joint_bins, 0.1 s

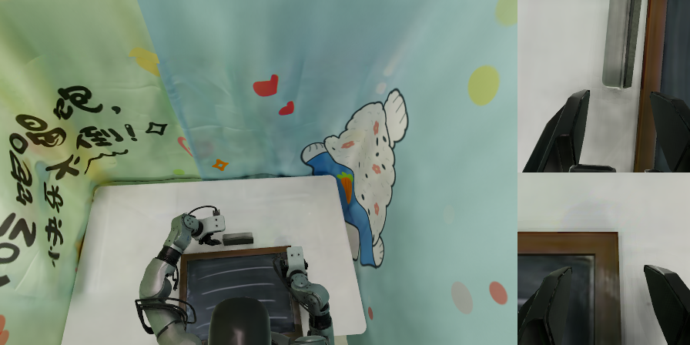R joints -18 -15 -8 -38 64 85 -44, 266 -148 51, 68 4 -73, 5 -100 0, 51. L joints -81 51 -65 31 -29 24 -70, 343 100 82, 0 -53 -85, -99 -10 6, 45. Camera 69 -15 1066, 47 -3 -88, -3 -100 2

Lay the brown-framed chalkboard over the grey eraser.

128 128 128 128 128 128 128 157 147 147 141 94 108 150 161 142
